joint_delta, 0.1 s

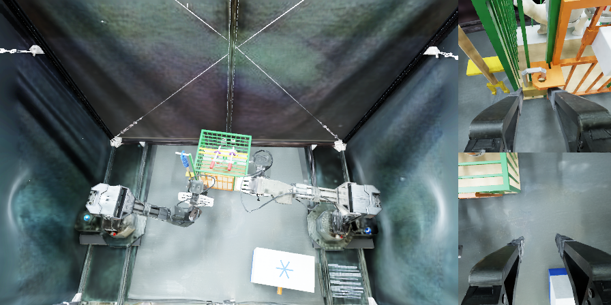R joints -7 2 -7 -17 95 91, 99 -109 260, 29 -6 -96, -15 -99 1, 34. L joints -3 11 35 71 64 -130, 164 122 100, 85 -15 -50, -18 -98 -1, 28. Camera -216 10 1234, 44 -1 -90, 1 -100 2

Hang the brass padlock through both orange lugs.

R500500500500500500499 L500508503503498490472
